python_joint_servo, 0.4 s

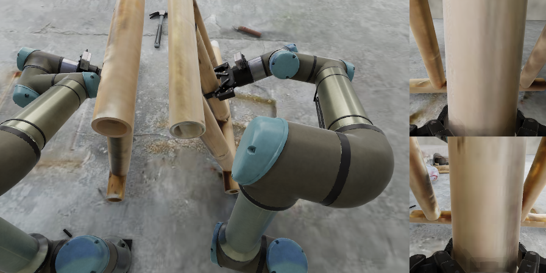R joints 75 -75 94 -74 -32 50, 554 -50 272, -7 90 -43, 100 9 2, 74. L joints 95 -77 105 -117 -154 -88, 545 220 282, 7 -90 -43, -100 -8 0, 77. Camera -18 -43 913, 50 -1 -87, 1 -100 2
right.servo_j([1.309, -1.312, 1.647, -1.297, -0.563, 0.866])
right.gripper.move(0.074)
left.servo_j([1.666, -1.350, 1.826, -2.041, -2.695, -1.539])
left.gripper.move(0.077)

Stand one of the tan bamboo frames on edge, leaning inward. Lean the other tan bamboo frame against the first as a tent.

right.servo_j([1.312, -1.315, 1.661, -1.327, -0.560, 0.884])
right.gripper.move(0.034)
left.servo_j([1.661, -1.349, 1.829, -2.061, -2.698, -1.550])
left.gripper.move(0.036)
